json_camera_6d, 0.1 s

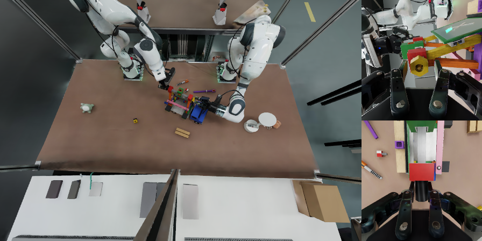R -110 -259 896, 18 35 92, -43 87 -25, 24. L 115 -154 875, -89 -42 16, -4 43 90, 44. Camera 1053, 0 -31 -95
{"right": {"position": [-0.110, -0.259, 0.896], "rotation": [0.882, 0.353, -0.311, -0.434, 0.866, -0.247], "gripper": 0.024}, "left": {"position": [0.115, -0.154, 0.875], "rotation": [0.446, -0.801, 0.400, -0.035, 0.431, 0.902], "gripper": 0.044}}

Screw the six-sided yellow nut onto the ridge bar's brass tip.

{"right": {"position": [-0.110, -0.259, 0.896], "rotation": [0.882, 0.354, -0.310, -0.434, 0.866, -0.248], "gripper": 0.000}, "left": {"position": [0.113, -0.154, 0.871], "rotation": [0.434, -0.811, 0.392, -0.049, 0.413, 0.909], "gripper": 0.044}}
